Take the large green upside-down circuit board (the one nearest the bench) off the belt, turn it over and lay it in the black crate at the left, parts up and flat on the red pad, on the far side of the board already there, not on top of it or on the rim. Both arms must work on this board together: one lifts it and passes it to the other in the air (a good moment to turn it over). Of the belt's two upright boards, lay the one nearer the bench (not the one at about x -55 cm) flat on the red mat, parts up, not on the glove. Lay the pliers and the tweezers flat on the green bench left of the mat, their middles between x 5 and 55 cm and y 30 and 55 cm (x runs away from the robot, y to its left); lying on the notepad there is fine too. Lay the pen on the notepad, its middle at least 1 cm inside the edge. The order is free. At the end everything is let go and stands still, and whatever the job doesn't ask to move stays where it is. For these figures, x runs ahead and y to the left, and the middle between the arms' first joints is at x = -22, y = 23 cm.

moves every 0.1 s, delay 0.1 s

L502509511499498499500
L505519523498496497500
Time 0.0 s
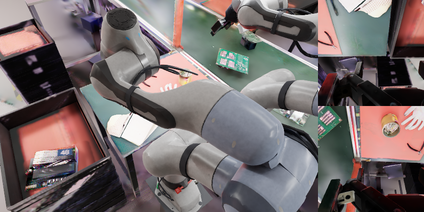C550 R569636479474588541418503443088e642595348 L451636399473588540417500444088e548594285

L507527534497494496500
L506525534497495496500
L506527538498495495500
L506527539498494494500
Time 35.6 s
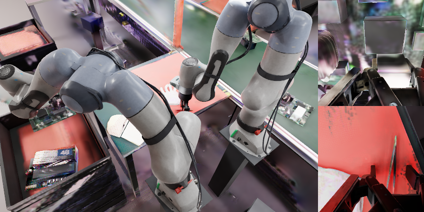C550 R532734437500600501507501400053e586573414 L338711425482594528416501445044e450606362

L494515506501503501490
L495515506501503501490
L495514506
L496510505
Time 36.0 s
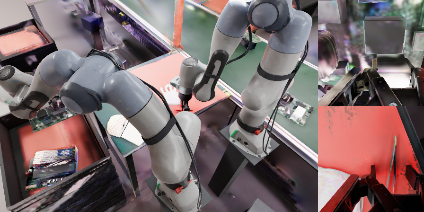C550 R532734437500600501507501400053e586573414 L337714425483594529415500447044e449608362

L497505504
L498500503
L500497501
L501496500
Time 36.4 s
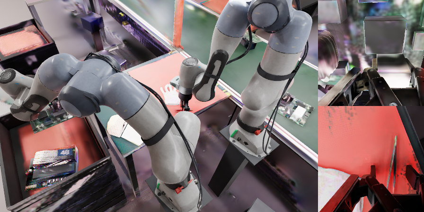C550 R532734437500600501507501400053e586573414 L336716426482594530415500447044e447610362

L502497500
L503498499
L503499499
L503499498
L503499498
L503499498
L503499498
R501499500500500500460 L503499498
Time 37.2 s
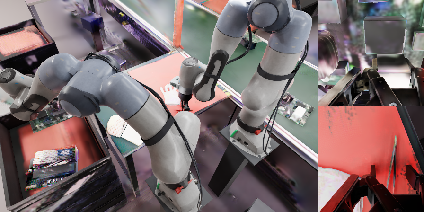C550 R532734437500600501507501400053e586573414 L336715427482594530415500448044e447610362

R501499500500500500460 L503499498
R501499500500500500460 L503499498
R503498500499501500464e503499496 L503500498
R505499501499501500479 L502500499
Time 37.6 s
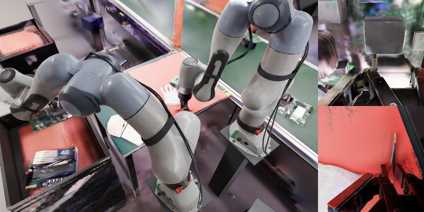C550 R531733437499600501508501400011e586573413 L336715426482594530415500448044e447609362

R500500500500500500489 L500500500
L500500500
hold
hold
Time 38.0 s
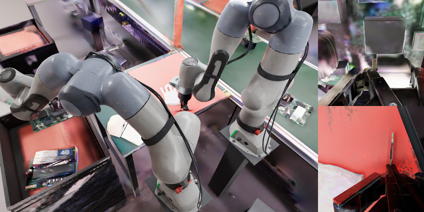C550 R531733437499600501508501400004e586573413 L337715426482594530415500448044e447609362

L500515500495500495490
L500529500490500491490
L499543501489500489490
L492552506490500491490
L488547509494499495490
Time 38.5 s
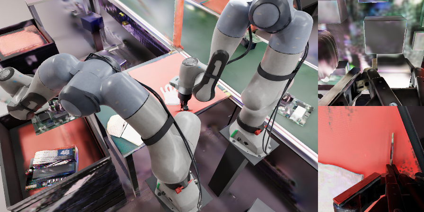C550 R531733437499600501509501400004e586573413 L340722424492597521414504449044e446614364

L487551510496499497490
L489552508
L491548506
L491545505
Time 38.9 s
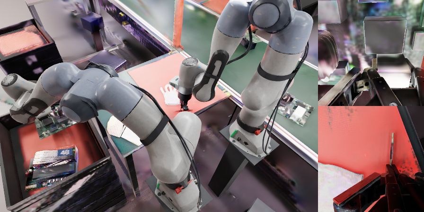C550 R531733437499600501509501400004e586573413 L339735425495598519415505448044e442624367

L491543506
L490537506
L491532506
R497485499 L492525506
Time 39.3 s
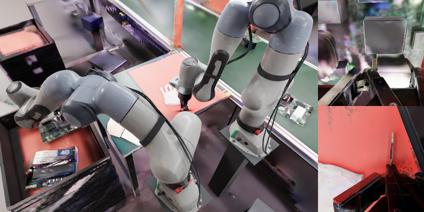C550 R531733437499600501509501400004e586572412 L339745425495598518415506448044e440631367

R494471499 L492519506
R493459499 L493514506
R482460498 L494512506
R472467496503499499497 L494511506
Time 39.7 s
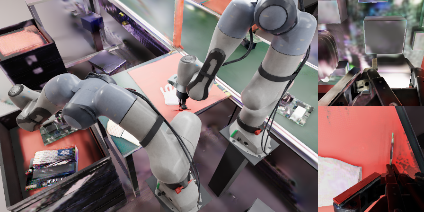C550 R528727436499600499508500400004e588571408 L338748425495598518415505448044e440634368

R465477492502500500497 L495511506
R459487489500502499497 L495511506
R456494489 L496511505
R453499488498502498497 L496511505
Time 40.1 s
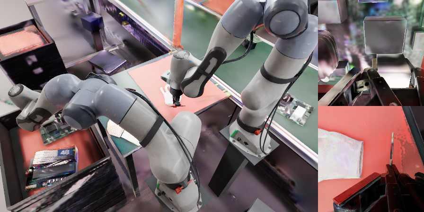C550 R517721435498600504507504400004e589571404 L338748425495598519415505448044e440635368

R450504485496502499497 L496511505499500501523
R448507483495502499497 L496509505499500501523
R447507483495501498497 L495506504500500501523
R447507483496501498497 L496490502499500501515
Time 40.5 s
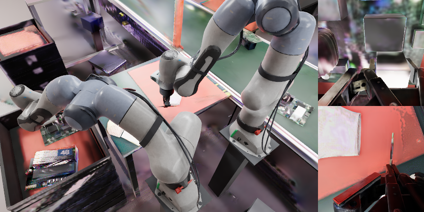C550 R503720432498600503506503400004e584573410 L336748427493598519415504448064e440636368

R447506484496502498497 L502483496
R448506486497502498497 L505476494
R449511487497502498497 L511467492
R449516488497501498497 L516461490
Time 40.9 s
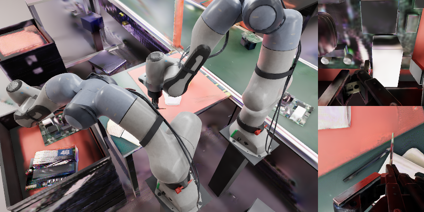C550 R489720428498600502504502400004e576577416 L334741429491598520415503447066e440634369

R453520489497501498497 L521463488498501498500
R466524492497501498497 L528464486498501497500
R479525495498501498497 L532468484497501497500
R489523497 L534471484497501496500
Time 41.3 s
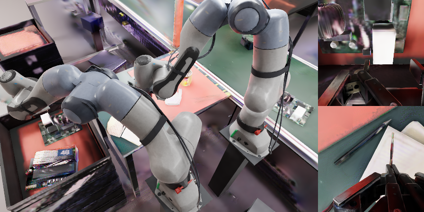C550 R478725426499600501504501400004e568582421 L334727429490597520415503448066e443625368

R494516498 L531482485497500497500
R494510498 L530487485497500497500
R494506498 L528491485497500497500
R494504498 L526493486497501497500
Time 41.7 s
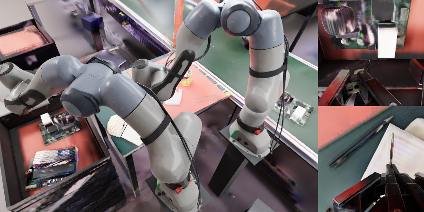C550 R478729426500600500503500400004e565585423 L338718428491598520415503447066e446616367

R494504497 L524494486497501497500
R495504497 L523495486498501498500
R495505497 L521497487498501498500
R495505497 L521498487498501498500
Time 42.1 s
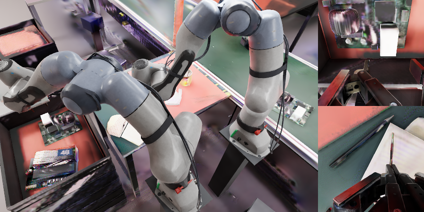C550 R478729426500600501503501400004e565585423 L340714428492598520415503447066e447612366

R495505497 L520499488498501498500
R494506497 L520499488498501498500
R494505497 L520501488498501498500
R494505497 L519503489498501498500
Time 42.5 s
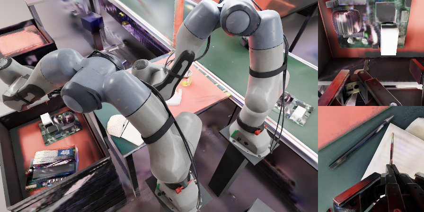C550 R478729426500600501503501400004e564586423 L341712427491598520415503447066e448610365

R495504498 L518505489498501498500
R495503498 L517507490498501498500
R496502499 L517508490498501498500
R498501499 L517508490498501498500
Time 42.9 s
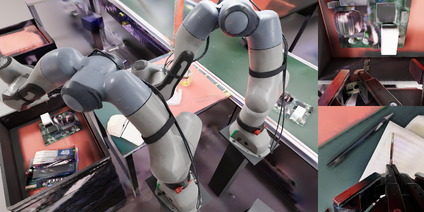C550 R477730425500600500503500400004e563586423 L341711427492598520415503447066e449609365

L516508490498501498500
L514509491
L510510493
L506509496
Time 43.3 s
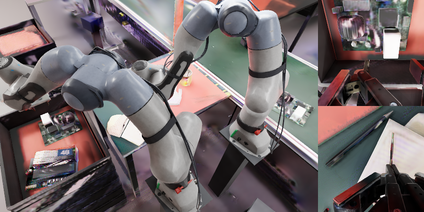C550 R477730425500600500503500400004e563587424 L345711425493598519415504447066e450607364

L502507499
L499504501
L497501501
L497500501
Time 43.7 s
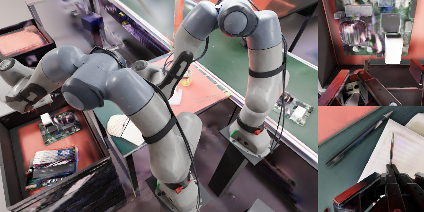C550 R477730425500600500503500400004e563587424 L346713424494598518415504448066e451606364

L497500501
L497500501
L497500502
L497500502
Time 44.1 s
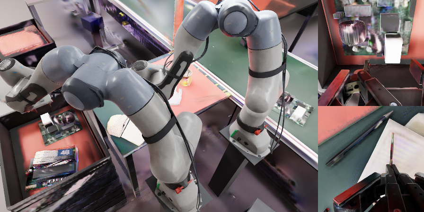C550 R477730425500600500503500400004e563587424 L346713424493598518415504448066e451606364

L497500502
L497500502
L498500501
L498501501
L499502501
L499502501
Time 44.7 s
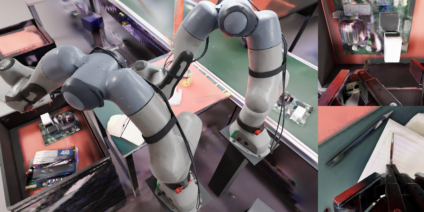C550 R477730425500600500503500400004e563587424 L345713425493598518415504448066e451606364

L499502501
L500502500
hold
hold
hold
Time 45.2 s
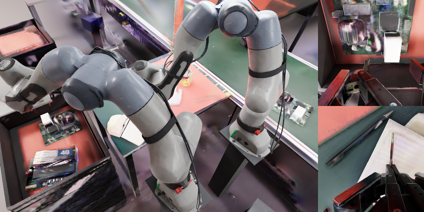C550 R477730425500600500503500400004e563587424 L345713425493598518415504448066e450606365

hold
hold
R500500500500500500524
R500500500500500500524
R500500500500500500524
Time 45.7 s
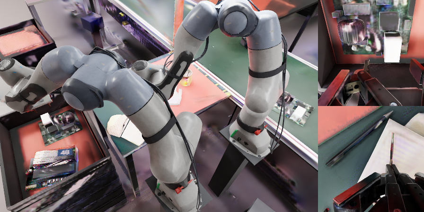C550 R477730425500600500503500400016e563587424 L345713425493598518415504448066e450607365

R500500500500500500512
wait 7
R501485500
R502470501
R503455501
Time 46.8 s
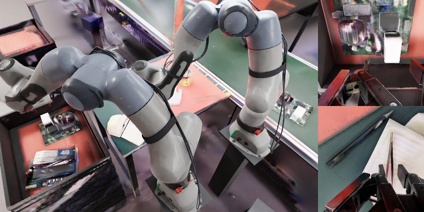C550 R476729426499600500503500400028e564585423 L345713424493598518415504448066e450607365

R506456500
R519458506499503498500
R532463512499506498500
R540467516498508498500
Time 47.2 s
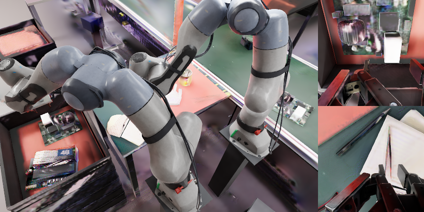C550 R476717427498600501499501400028e571580418 L345713424493598518415504448066e450607364

R547476520498510498508
R551484521499512498508
R553491521499513498507
R543495515499510499500
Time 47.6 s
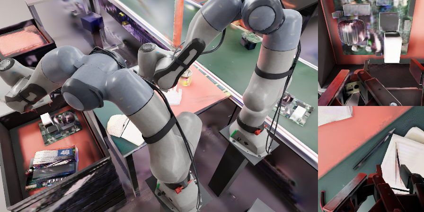C550 R489712434500600501486501401036e579575414 L345713424493598518415504448066e450607364

R541496516499510500504
R540496518499510501500
R543496521499512501500
R537495519499509501500
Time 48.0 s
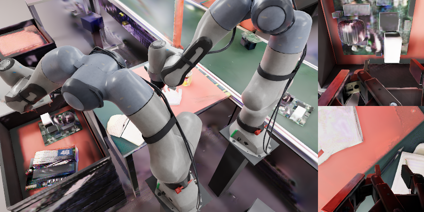C550 R500713439501600500473500404040e585572410 L345713424493598518415504448066e450607364

R538495520500510501505
R539495520500510501505
R542495522500512501505
R536495519500509501500
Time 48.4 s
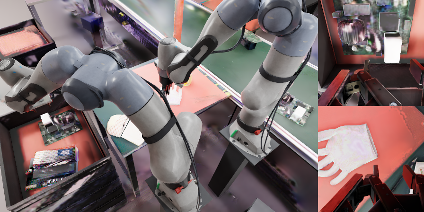C550 R511713446501600500462500408045e589571406 L345713424493598518415504448066e450606364

R537495519500510501505
R538495520499511501505
R542496522499512502500
R535496519500509502500
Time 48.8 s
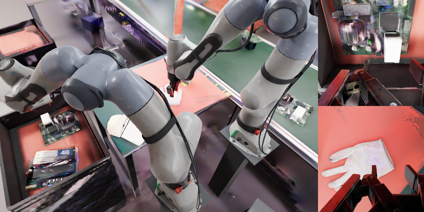C550 R522712452501600500450500413050e593570403 L345713424493598518415504448066e450606364

R537496519500509502500
R538495519500510501500
R541495521500512501500
R534495518500510501500
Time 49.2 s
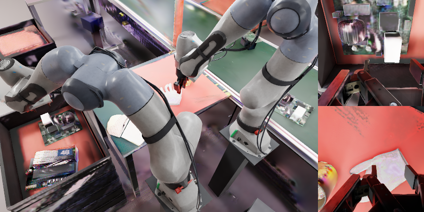C550 R532713458501600500440501420050e596569401 L345713424493598518415504448066e450606364

R535495518500510502509
R537496519500511502509
R541496521500512502508
R535496518500509501500
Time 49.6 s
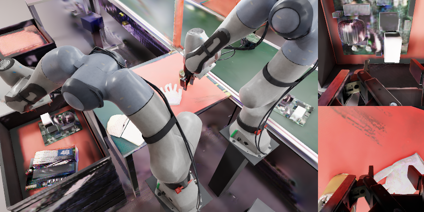C550 R543712464501600500430501428059e599569399 L345713424493598518415504448066e450606364

R535496518500509502504 L515501503499499500500
R536496518500510502505 L529502505499498499500
R541496521500512501500 L543503506498498499500
R535496517500510501500 L539501505498497500500
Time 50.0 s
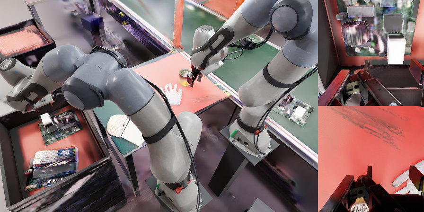C550 R554713470501600500422500438063e601568399 L350714426496598518414505449066e452604365

R536496517500510501505 L542500504498496501494
R538496517500510501505 L544500503498496501494
R543496519501511501500 L547501502497495501495
R537496516501509501500 L539501500497496502500
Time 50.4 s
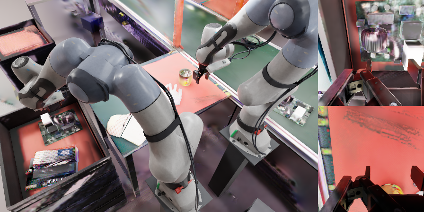C550 R564713476500600499414499449068e602568399 L363715428497599516415506448060e458598365

R539496515501509500500 L539500500497496502500
R541496515501509500500 L539500499497496502500
R546496517501511499500 L542501499496496502500
R540496514501508499500 L535500499497496503500
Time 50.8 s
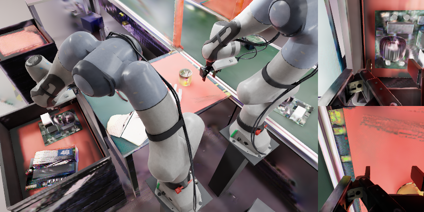C550 R575713481499600499408499460068e604568400 L376716430499599515416507446060e464592365

R542497513501509499505 L536500499496496503494
R543497511501510499505 L537500499496496504494
R547497512501512499500 L540500499496496503494
R540497510501510499500 L533499498496497504500
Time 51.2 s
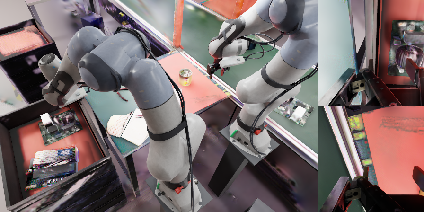C550 R587712484499600499404499471073e605568400 L389717432500599513417507444054e469588366

R541498508501510499500 L534498498496497504500
R543498506500511499500 L534498498496497504500
R548498506500512499500 L539499500496497504500
R541498504500510499500 L531498499497497504500
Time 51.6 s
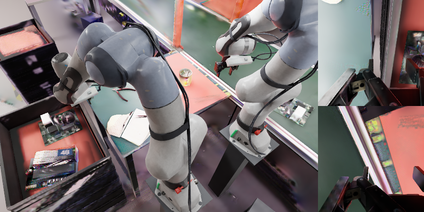C550 R600712486499600500401499483073e607568401 L401717433500599510418506443054e475585365

R542498502500511499500 L532498500497497504494
R543498500500512499500 L533498500497497504494
R548499499500513499500 L537498501497497504495
R541499499500511499500 L530498501498497504500
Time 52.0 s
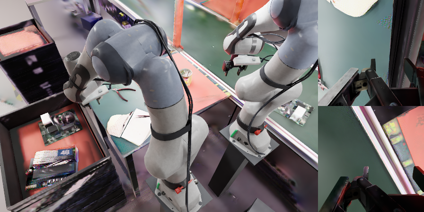C550 R612712487499600500400499495073e608568401 L413718434501600508419506441048e480582365

R542499496500511499500 L532497502498497504500
R543499495500512499500 L533497502498497504500
R547499493500513499500 L538498503497497504500
R540499493500511499500 L531497503498498504500
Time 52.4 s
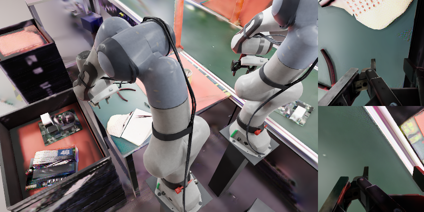C550 R624712485499600500400499508073e610568400 L425719435502600506421505440048e485580365

R541499491500511499500 L532497504499498504494
R542499489500512499500 L533497504499497504494
R547499487500513499500 L537498505499497504494
R540499488500511499500 L531497505499497504500
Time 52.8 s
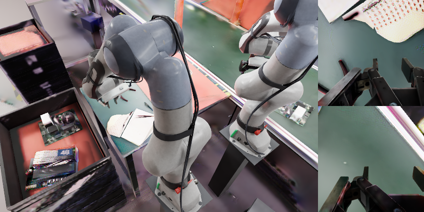C550 R636712482499600500402499521073e611568400 L437720436502600503422504438042e489578364

R540499485500511499500 L533497506499498503500
R540498483500511499500 L534496507499498503500
R544498480500513499500 L538497507499498503500
R537498483500511499500 L531496506499498503500
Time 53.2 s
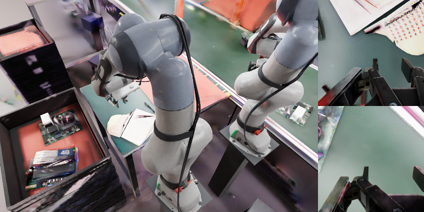C550 R647713477499600500406498533073e612568399 L449721438503600501422503437042e493577364

R537498480500511499500 L533496507500498503494
R537498477499512499500 L534497507500497504494
R540498473499513499500 L539497507500497504495
R534498476499511499500 L532497507500498504500
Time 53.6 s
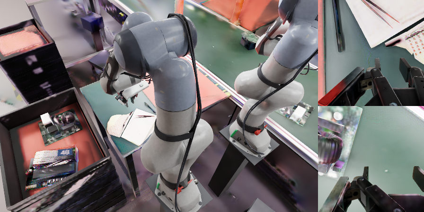C550 R658713471499600500411499545073e614568398 L461722439504600499424502435036e496576364

R533498474500509499500 L533496508501499504500
R533497471500508499500 L534497509501499504500
R536497467500508499500 L538497510502499504500
R530497472500505499500 L532497509502499504500
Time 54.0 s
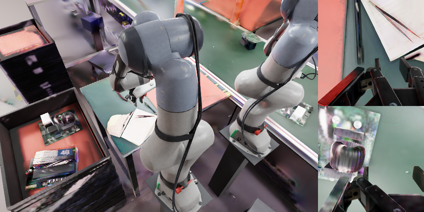C550 R667713464499600500416499554073e615568397 L473722440504600497424501435036e499575364

R530497470500504499500 L528505508503499504500
R530496468500503499500 L524513508503499504500
R533496464500504499500e503501485 L523521508503499504500
R529496469e502501486 L519521508502499503500
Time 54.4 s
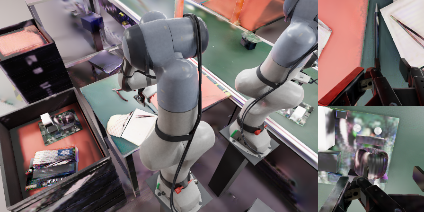C550 R676714455499600499420500560073e616568395 L482724441503600498424501435036e501575365

R529495469501503500500 L511522509502499502500
R529494469501503500500 L503521510
R531494467501503499500 L498520510502499503500
R528494470 L497517510502499503500
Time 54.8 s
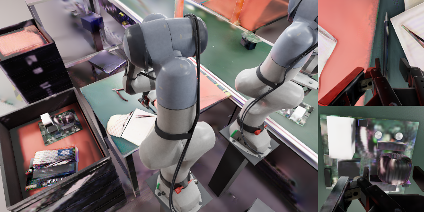C550 R683714445499600500424499565073e617569392 L486730440503600498424501435036e501577368

R526494471500502499500 L496513511502499503500
R524495475 L496510511502500502500
R522495477500501499500 L495507512502500503500
R520495479 L495506512502500503500
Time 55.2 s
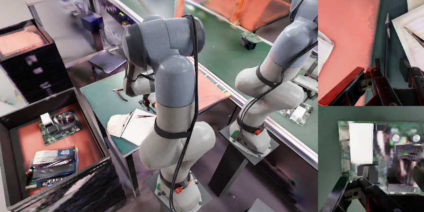C550 R688713438499600501427499568073e617569391 L486732440503600498424500435036e500578370

R518496481499500500500 L495505512502500503500
R516496484 L495505512502499502500
R515497485 L495505513502499502500
R514498485498499500500 L495506513502499502500
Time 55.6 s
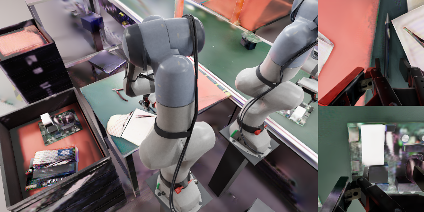C550 R691713435500600502428499570073e617569390 L486732440502600498424500435036e500578371

R513498485 L496506511
R513498485 L497505508
R512499486 L498504506
R511499488 L498502505
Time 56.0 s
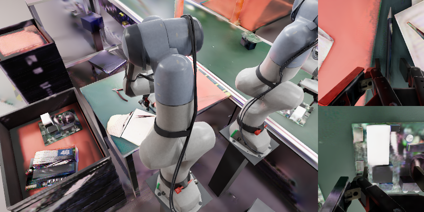C550 R693713433500600502429499571073e617569390 L485734442501600499424500435036e500579372

R509499490 L499501504
R509499491 L499500503
R508499491498498500500
R508499491498498500500
